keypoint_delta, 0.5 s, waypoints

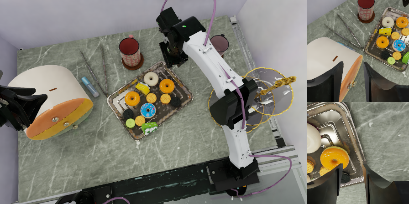R 88 657 342, -4 97 24, 94 -5 34, 34. L -278 381 122, 35 45 82, 91 6 -42, 34. Camera 761, 0 97 26, 100 0 0

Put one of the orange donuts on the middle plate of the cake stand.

R477516474505504446508508460 L480513449508497496499507497
